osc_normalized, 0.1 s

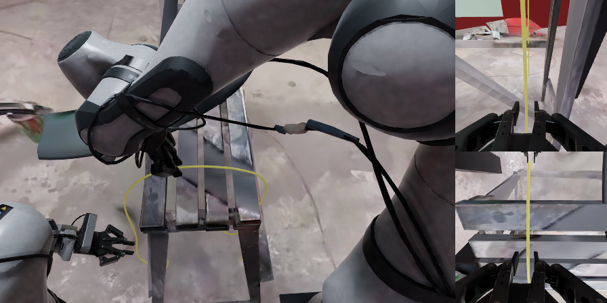R 328 52 982, 0 -36 -93, 100 -1 0, 30. L 330 248 527, -1 -90 -44, -100 1 0, 30. Camera -128 -18 1605, 62 -7 -78, -7 -100 3

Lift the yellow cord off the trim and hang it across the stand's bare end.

[-0.004, -0.006, 0.008, 0.000, 0.000, 0.000, 0.29, 0.004, 0.012, 0.011, 0.000, 0.000, 0.000, 0.29]
